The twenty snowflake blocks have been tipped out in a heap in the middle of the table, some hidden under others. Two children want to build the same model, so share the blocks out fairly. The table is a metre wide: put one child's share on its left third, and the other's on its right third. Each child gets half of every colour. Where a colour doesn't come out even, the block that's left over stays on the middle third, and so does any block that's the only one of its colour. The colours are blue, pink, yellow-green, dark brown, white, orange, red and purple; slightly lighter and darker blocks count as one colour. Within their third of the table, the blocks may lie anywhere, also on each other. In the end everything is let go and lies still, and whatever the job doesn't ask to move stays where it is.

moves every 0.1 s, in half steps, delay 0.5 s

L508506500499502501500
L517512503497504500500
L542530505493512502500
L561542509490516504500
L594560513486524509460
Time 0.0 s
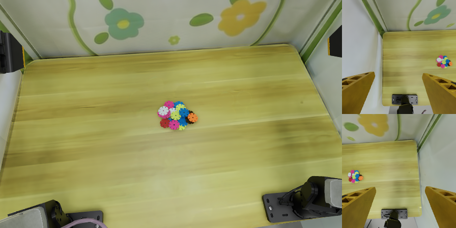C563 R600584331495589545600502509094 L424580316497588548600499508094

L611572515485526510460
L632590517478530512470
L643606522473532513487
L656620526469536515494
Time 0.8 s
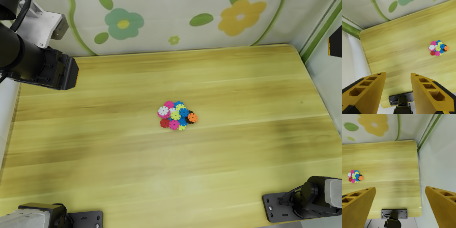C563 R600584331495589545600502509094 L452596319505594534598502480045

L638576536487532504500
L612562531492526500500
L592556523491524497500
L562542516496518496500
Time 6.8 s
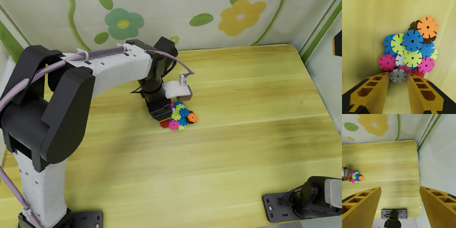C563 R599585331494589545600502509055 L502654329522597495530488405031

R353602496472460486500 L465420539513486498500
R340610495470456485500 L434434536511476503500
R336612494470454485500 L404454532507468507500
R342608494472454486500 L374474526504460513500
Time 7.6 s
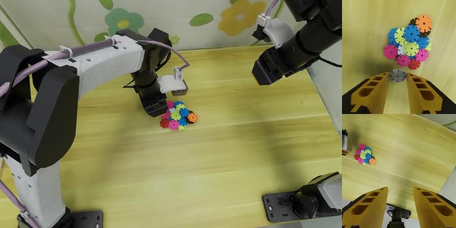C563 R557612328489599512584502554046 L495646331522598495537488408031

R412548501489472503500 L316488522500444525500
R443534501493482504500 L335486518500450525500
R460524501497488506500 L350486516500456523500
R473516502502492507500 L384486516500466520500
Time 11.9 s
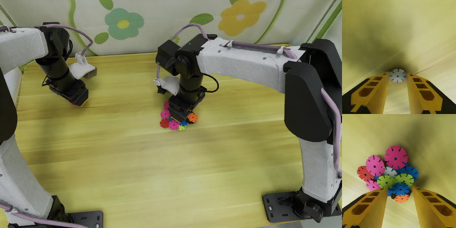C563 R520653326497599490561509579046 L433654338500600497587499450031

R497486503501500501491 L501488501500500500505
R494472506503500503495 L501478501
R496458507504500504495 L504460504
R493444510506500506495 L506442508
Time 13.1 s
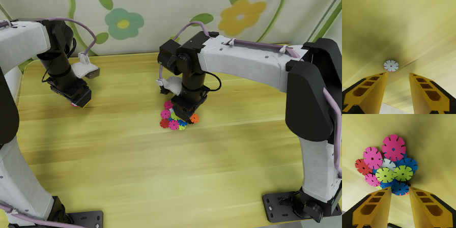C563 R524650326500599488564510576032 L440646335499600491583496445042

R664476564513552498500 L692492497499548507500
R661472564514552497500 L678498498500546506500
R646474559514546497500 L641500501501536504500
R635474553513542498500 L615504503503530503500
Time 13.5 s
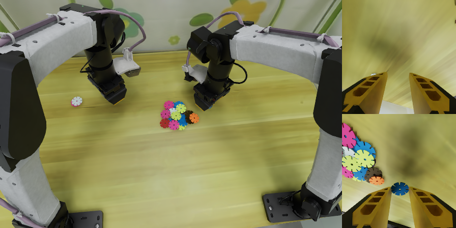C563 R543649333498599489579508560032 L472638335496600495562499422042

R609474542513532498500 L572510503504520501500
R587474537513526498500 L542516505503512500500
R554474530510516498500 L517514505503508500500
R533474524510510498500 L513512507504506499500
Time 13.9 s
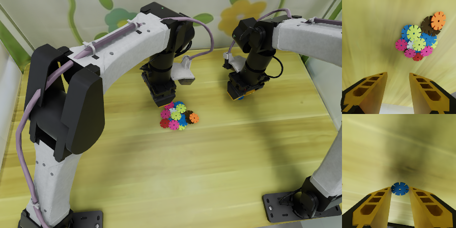C563 R569649342498600492594505534032 L504638333491599494539498408042

R519474524511504500500 L510510504503506500500
R514474522510504501500 L504510499500506503500
R513474521508504500500 L501508496500506503500
R512474522510504501500 L501508496500506503500
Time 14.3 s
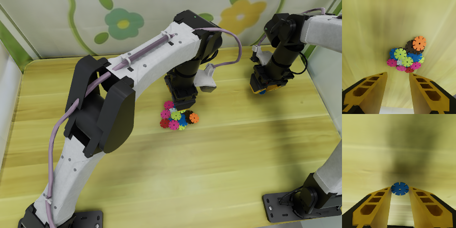C563 R583650346498600494598503518032 L512642332490599494533497406042

R510474521510502501500 L503508494500506503500
R510474521510502501500 L503504497500506503500
R509476520508502500500 L504502499
R504478515508500500500
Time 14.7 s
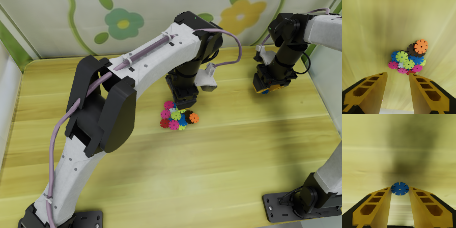C563 R584650346498600494598503517032 L513642333491600496533499405042

R502484507 L504502499
R501488501 L504500499
R501490501 L506498500
R503496500 L504498501
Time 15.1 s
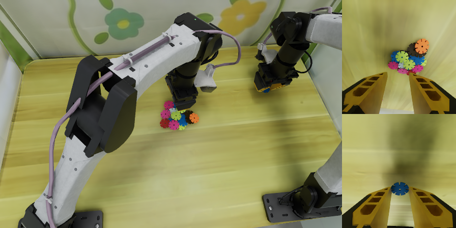C563 R585648348498600496599503516032 L512643333490599496532499405042

L504498501
L503496503
L503496503
L501496501
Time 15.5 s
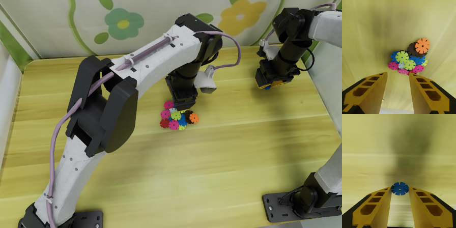C563 R585647349498600498599503516032 L512643333489599496531499405042

hold
hold
hold
R499502499 L501504499499506499500
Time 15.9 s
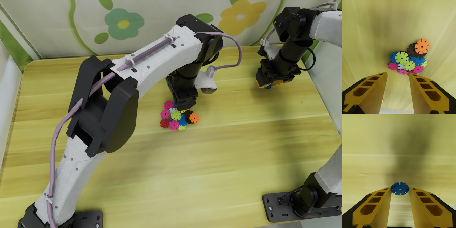C563 R586647349498600499599502517032 L513643333490599496530499405042

R499504499 L503506497499510499500
R499510499 L510516493497526497500
R499514499 L511524489496538499500
R499522496 L513534484496544499500
R500530492 L510540481493546499500
R500536486493500499500 L504536484493534502500
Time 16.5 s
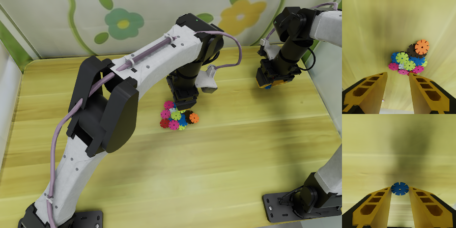C563 R586646349498600499599502517032 L513643334490599496529499404042

R500540486492500500500 L500532489494524500500
R500540486492500500500 L498534493494514500500
R500542483490500499500 L496536490493508502500
R500542480489500500500 L497532492494504503500
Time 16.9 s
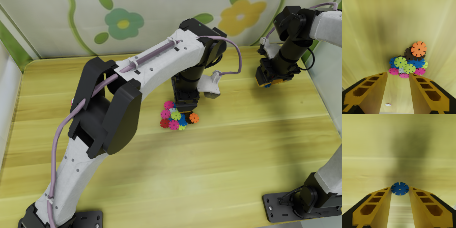C563 R585647351498600502599502517032 L516647333491600498510499401042

R501540482489500500500 L496532493
R500538483489500500500 L494528492
R500536483489500500500 L494524492
R501536482487500499500 L494520492
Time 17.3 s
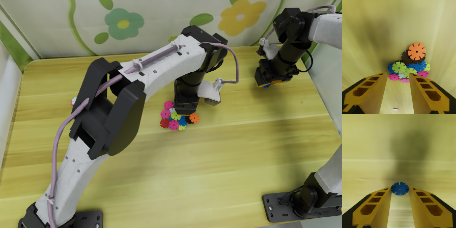C563 R585649351498600503599502517032 L517649333491600499500499400042

R501536482487500499500 L494518492
R501536482489500500500 L494516492
R500532483489500500500 L494516492
R500522489493500499500 L494516492
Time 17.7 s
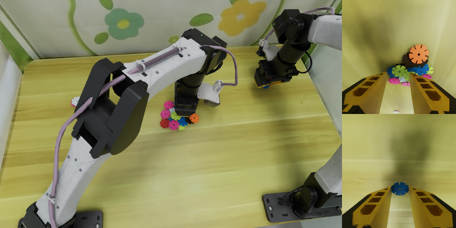C563 R585649351498600504599502517032 L517651333491600498500498400042

R499510496 L496514493
L499508496
L500504497
hold
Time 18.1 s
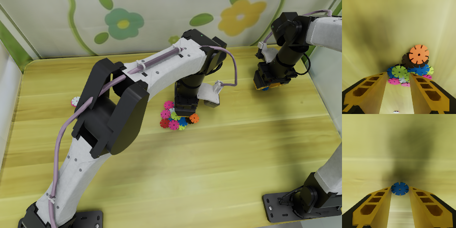C563 R586652350498600500599502517032 L516652333491600498500498400042

hold
hold
hold
hold
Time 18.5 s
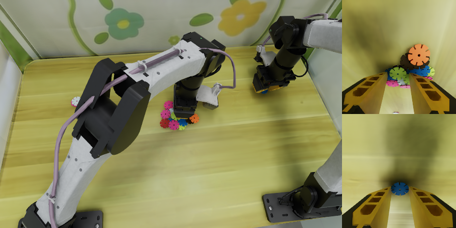C563 R586653349498600498599502517032 L516654332490599497500497400042

R500500500500502500515 L500500500500500500484
R500500500500500500515 L501500499500500500484
R500490500500500500509 L501488501501500499492
R500482500 L504476504503500497494
R500464500 L503458506503498497494
R499446504 L503440508506498494494
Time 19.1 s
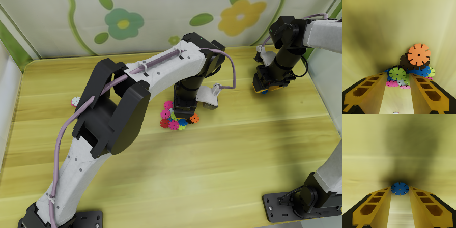C563 R586653349498600499599502517037 L516654332490599497500497400033

R483426512507494501500 L483436517506490494504
R468410519513486501500 L461436520506482494500
R435410509513472501500 L435436524508470491500
R402410503514456500500 L410438524510460490500
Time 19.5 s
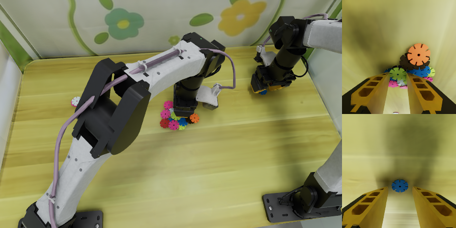C563 R586653347498600496599502517045 L515653332489599496500496400031

R367424491514440500500 L386448523513450490500
R348436481513430501500 L370460519511444491500
R328444470510418501500 L350468516510436493500
R317450467507412501500 L338470521511430494500
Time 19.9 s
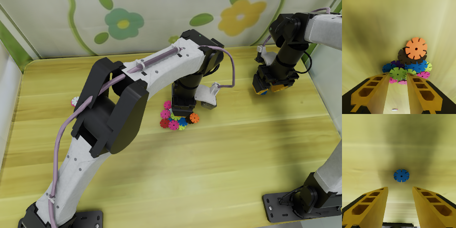C563 R583648345500600491598502521045 L511651331488599493504493400031

R313462466504410499500 L335468523513428493500
R316478460500410497500 L338466526513428493500
R331486461499416496500 L357466523513436493500
R341484465499422499500 L374470520514442494500
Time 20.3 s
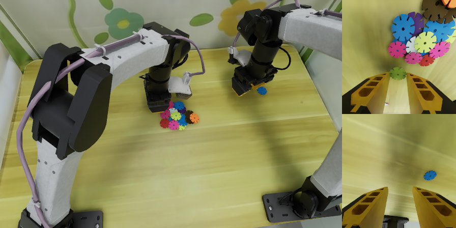C563 R560641339504600492584501554045 L489650334492599493529495405031

R368488475501434501500 L407470515513456496500
R391494480501444501500 L428468514511464497500
R428502488501460501500 L459466513511478497500
R449508495503472503500 L478466512511484497500
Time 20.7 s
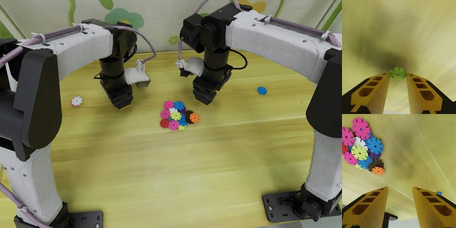C563 R531639331511599493549501587045 L461650337496600492562497422031

R473508499503482503500 L490466510511490497500
R482506502503488503500 L493466510511492497500
R486502500501492504500 L493466510513492498500
R489504497501494504500 L492466511511492500500
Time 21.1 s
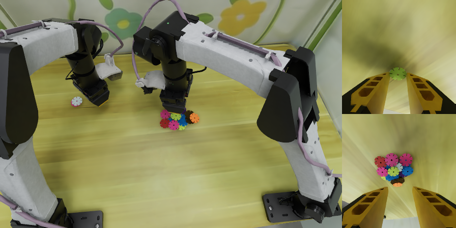C563 R513640327514599495521502598045 L448651338498600493576497435031

R491504494 L492466511511492500500
R497500492 L493470510508494500500
R496494493 L496482507506496500500
R494492494 L499492504
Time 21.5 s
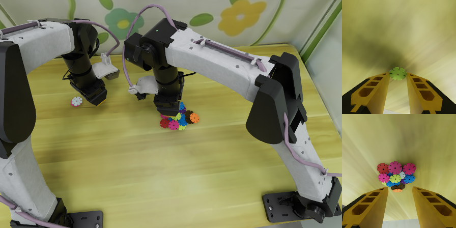C563 R511642328514599496516502599045 L448651338499600493576496436031

R494492494 L500496503
R494492494 L500496503
R494492494 L500496503
R496492496 L499496504
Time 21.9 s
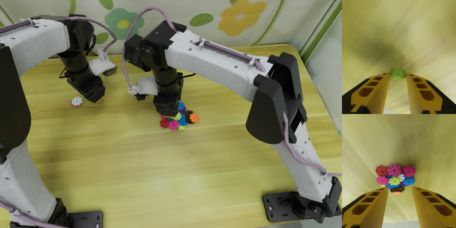C563 R511644328514599497515501599045 L447647339499600497578499438031

R497492497 L499496504
R499492501 L499496504
R499494501 L500496506
R499494501 L500496503
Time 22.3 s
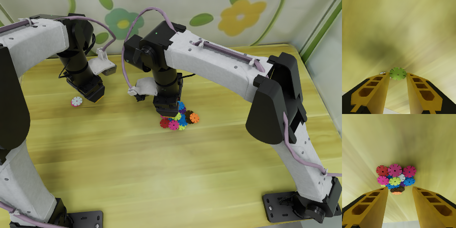C563 R510644327514599497514502599045 L447647339499600497579499438031

R499494501
R499494501
R499494501
R499494501
R499494501
R499494501
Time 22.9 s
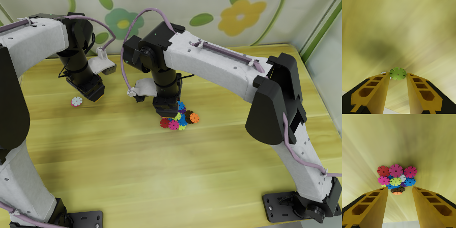C563 R510644327514599497513502599045 L447647339499600498579499438031

R499494501
R499494501
R499494501
R499494501
R499494501
R499494501
R499496501
R499496501
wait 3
R496504499500502500500 L500502500
R493508496500506500500 L500504500
R487518493499510501500 L500510500
